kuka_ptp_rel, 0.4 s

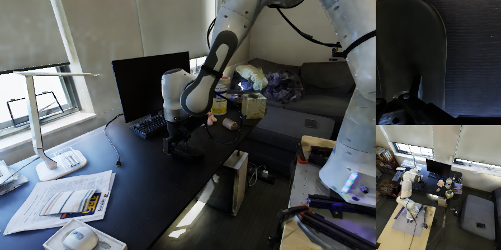R joints -13 35 20 -121 -24 153 30, 562 87 43, 0 0 -100, 5 100 0, 88. Camera 154 625 504, 50 -75 -44, -85 -53 -5

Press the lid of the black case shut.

PTP_REL {A1 -4.31, A2 -8.72, A3 5.28, A4 -3.98, A5 4.41, A6 -4.75, A7 -2.71}
